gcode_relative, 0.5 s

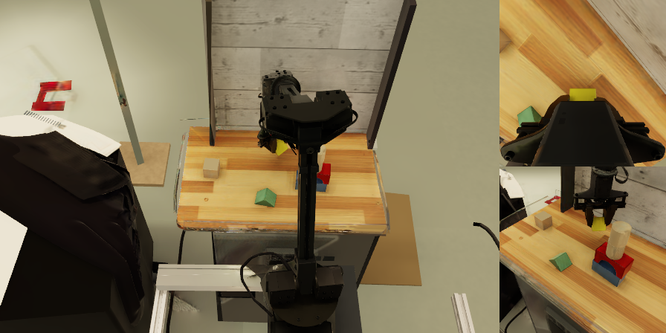R 328 34 64, 1 0 -100, 71 -71 1, 28. Camera -298 70 809, 60 2 -80, 2 -100 0

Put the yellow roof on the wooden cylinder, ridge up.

G91 G1 X-22.4 Y-23.5 Z63.5 A0.0 B0.1 C0.1 S0.0
